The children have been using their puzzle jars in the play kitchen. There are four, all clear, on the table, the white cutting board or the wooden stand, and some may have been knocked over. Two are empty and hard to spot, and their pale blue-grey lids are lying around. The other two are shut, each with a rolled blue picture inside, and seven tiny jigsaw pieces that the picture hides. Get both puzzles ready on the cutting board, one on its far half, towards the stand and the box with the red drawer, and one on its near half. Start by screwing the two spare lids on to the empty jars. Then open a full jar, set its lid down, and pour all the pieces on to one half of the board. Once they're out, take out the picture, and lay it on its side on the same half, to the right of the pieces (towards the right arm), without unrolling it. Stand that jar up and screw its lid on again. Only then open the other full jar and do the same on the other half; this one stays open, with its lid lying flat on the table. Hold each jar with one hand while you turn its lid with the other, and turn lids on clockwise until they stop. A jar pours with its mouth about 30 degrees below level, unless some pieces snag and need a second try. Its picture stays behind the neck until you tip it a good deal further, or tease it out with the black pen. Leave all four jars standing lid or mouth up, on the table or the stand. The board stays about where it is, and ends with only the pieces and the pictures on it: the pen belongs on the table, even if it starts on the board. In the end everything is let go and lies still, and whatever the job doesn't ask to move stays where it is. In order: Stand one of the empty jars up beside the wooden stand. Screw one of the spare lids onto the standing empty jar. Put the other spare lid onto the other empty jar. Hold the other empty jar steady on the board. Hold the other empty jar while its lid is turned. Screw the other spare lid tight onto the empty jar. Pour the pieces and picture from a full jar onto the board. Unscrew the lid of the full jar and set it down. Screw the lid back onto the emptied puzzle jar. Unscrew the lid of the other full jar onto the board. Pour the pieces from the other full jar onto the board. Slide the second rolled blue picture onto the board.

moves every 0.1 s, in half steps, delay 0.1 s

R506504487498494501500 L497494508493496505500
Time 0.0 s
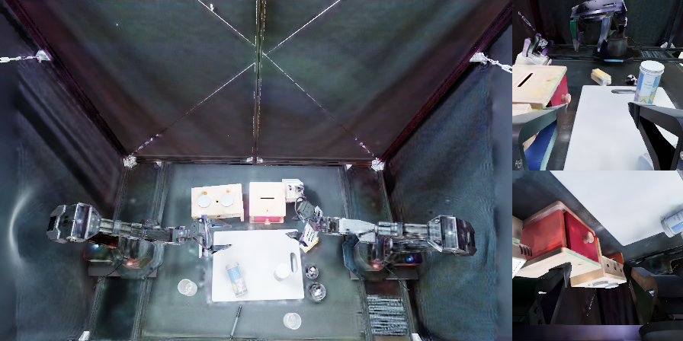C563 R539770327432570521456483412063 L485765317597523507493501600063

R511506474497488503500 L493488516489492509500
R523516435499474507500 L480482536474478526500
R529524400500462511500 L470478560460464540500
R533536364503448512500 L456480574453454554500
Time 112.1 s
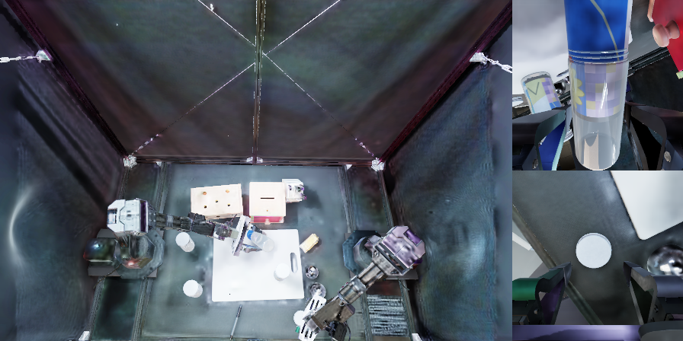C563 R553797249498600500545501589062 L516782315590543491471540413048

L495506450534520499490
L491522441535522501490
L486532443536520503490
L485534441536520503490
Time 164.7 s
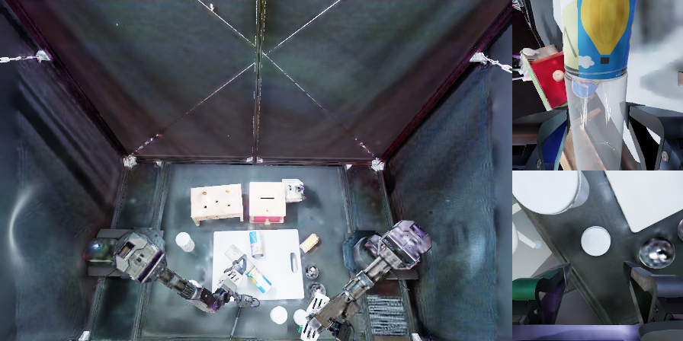C563 R553786250498600499546502589062 L495792302544550575548417527045

L507504495
L505506496
L503504497
hold
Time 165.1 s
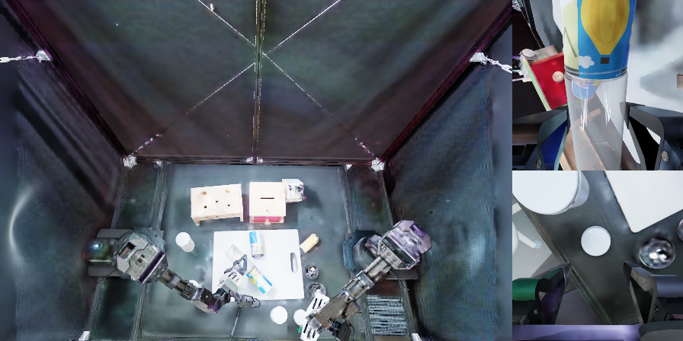C563 R553786250498600499546502589062 L495792301544550575549417527045

hold
hold
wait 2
L500504500504500505490
L501504502507500508490
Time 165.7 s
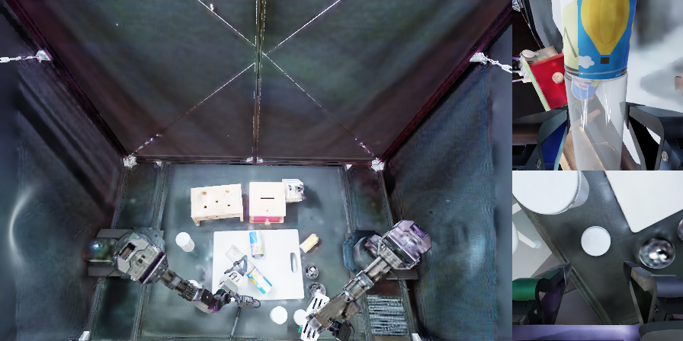C563 R553786250498600499546502589062 L495793301544550575549417526045

L497502503511500511490
L493498505512498514490
L486494512512498514490
L479490517512498513490
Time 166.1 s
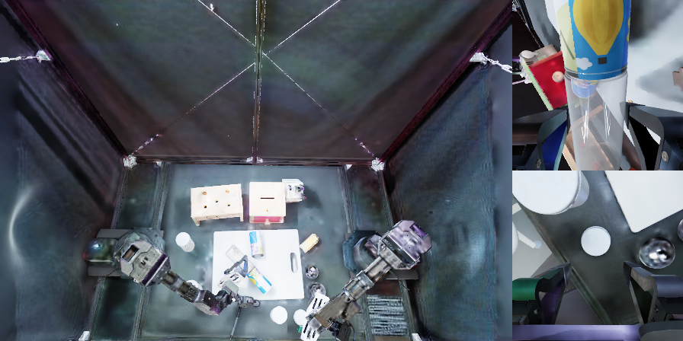C563 R553786250498600499546502589062 L495793302540548578555419521045

L478494520508500510490
L476498521505500507490
L481502516502500506490
L486502512
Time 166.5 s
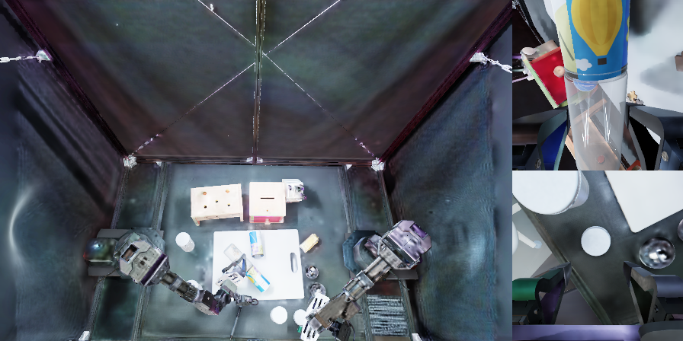C563 R553786250498600499546502589062 L493792303539546580557420518045

L489504511
L489500511
L489502511
L489502511
L493502509
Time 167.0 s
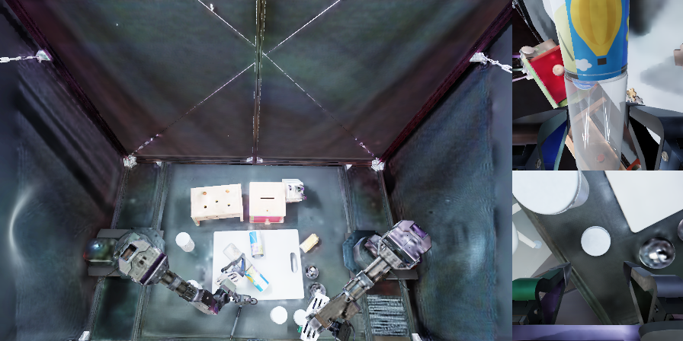C563 R553786250498600499546502589062 L492792303539546580558421517045

L495502509
L496502506
hold
hold
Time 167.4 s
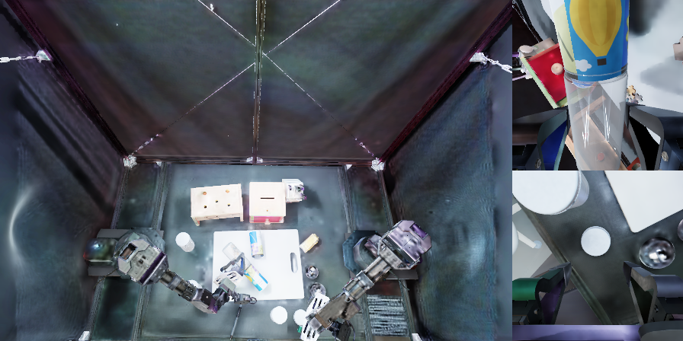C563 R553786250498600499546502589062 L491792304538546580559421517045

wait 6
L510502492498500496490
L519504484496500495490
L517502484488500487490
L517498482484502481490
L512496487481502475490
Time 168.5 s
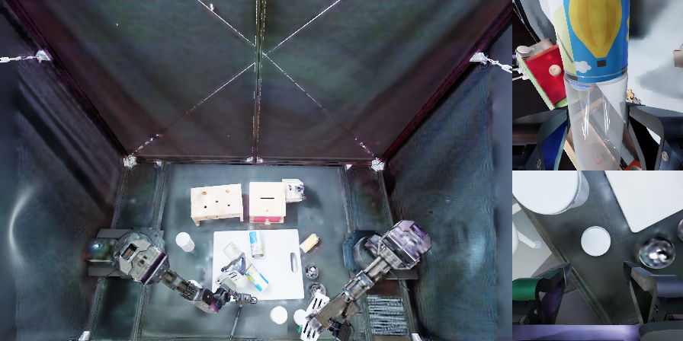C563 R553786250498600499546502589062 L492793304539548579557420520045

L509494490481502473490
L504494494479502474490
L504496498479502474490
L497494503481502475490
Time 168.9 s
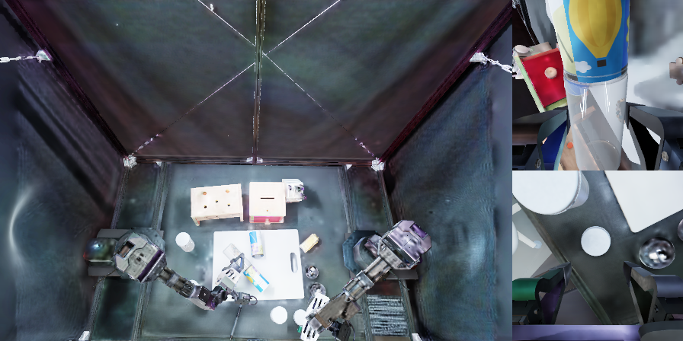C563 R553786250498600499546502589062 L492795303545551573547417530045

L492494507482502477490
L484492515486500482490
L482492518490500485490
L487492512494502490490
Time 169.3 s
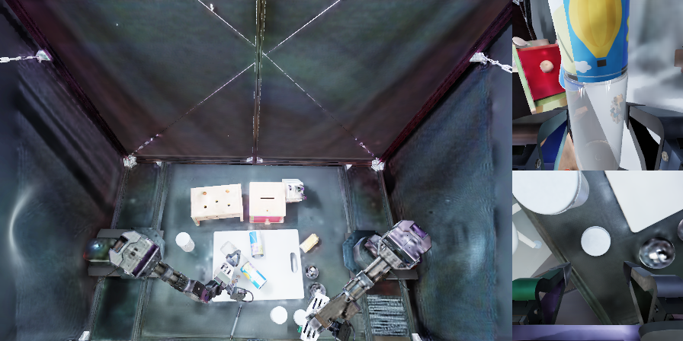C563 R553786250498600499546502589062 L489796306550553569539416537045

L497494503497502493490
L503492497498502494490
L505492496498500494490
L506490493498500494490
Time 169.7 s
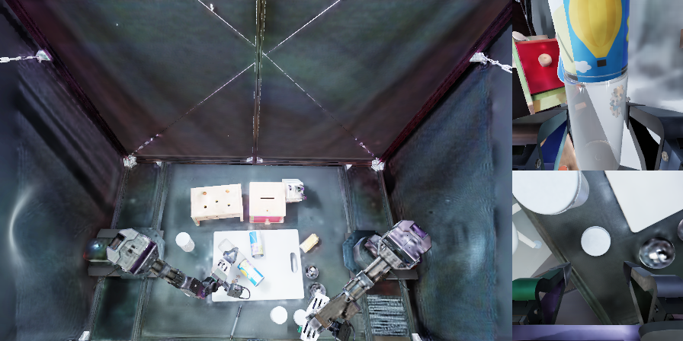C563 R553786250498600499546502589062 L487796308551553568538415538045

L508490493498500494490
L506492493498500494490
L508490493498500494490
L506492493
L504494494
L505496496
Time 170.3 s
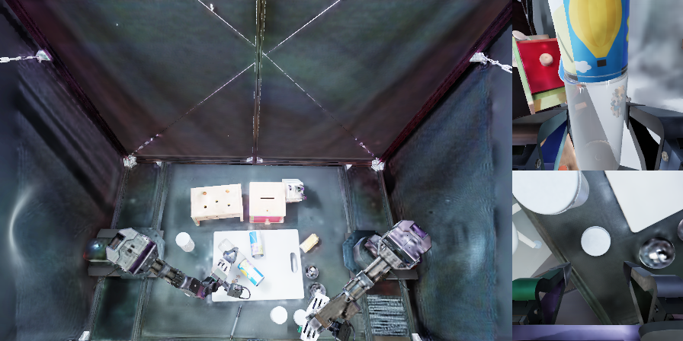C563 R553786250498600499546502589062 L487795308551553568537415538045

L504496494
L504496494
L504498494
L503498497
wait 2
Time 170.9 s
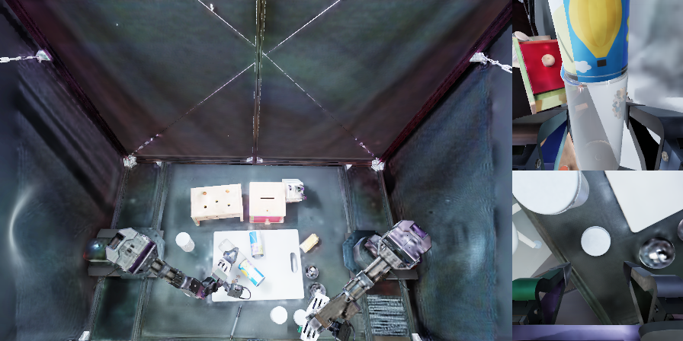C563 R553786250498600499546502589062 L488795308552552568536415539045

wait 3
R496494517498500501500
R491490536495500504500
R469478577486502514500
R452472610480504519500
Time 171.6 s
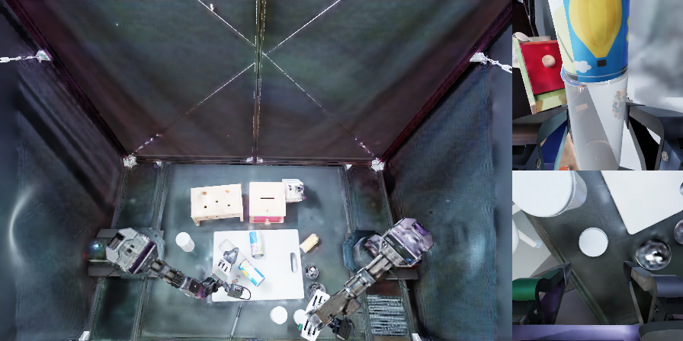C563 R552784253497600496544505590062 L488795308552552568536415539045

R418470622475516523500
R395476618474526521500
R375490600474536517500
R361498589475540512500
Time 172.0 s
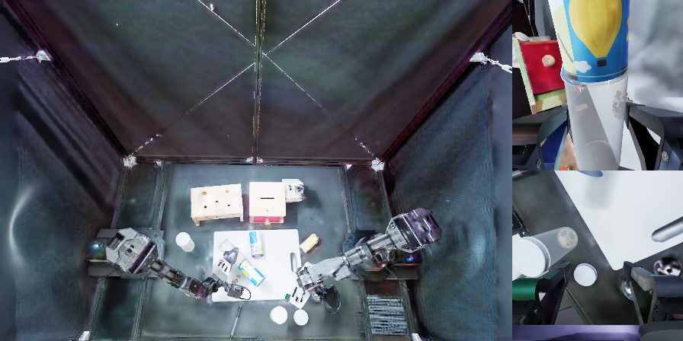C563 R538780272483597483550524583062 L488795308552552568536415539045

R363502571476538510500
R370502561478536509500
R400502545485528506500
R425502533490520506500
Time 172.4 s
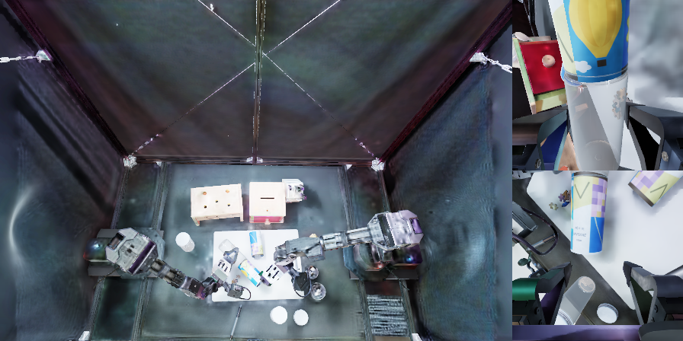C563 R517781285473593475565537566062 L488795308552552568536415539045

R457496517493510505500
R479494511497506503500
R488492507
R490494506
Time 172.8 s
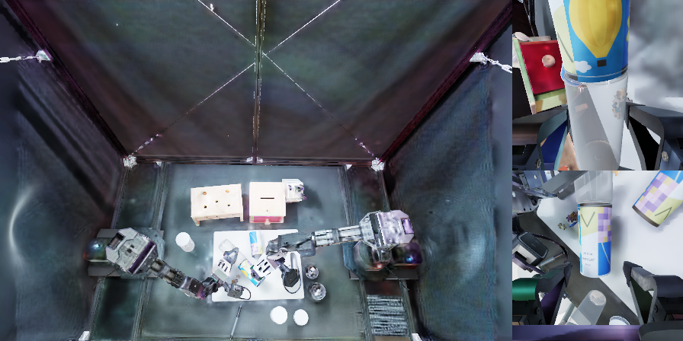C563 R511781287470592473568540561062 L488795308552552568536415539045

R490492506
R490494508
R493496505
R496498506
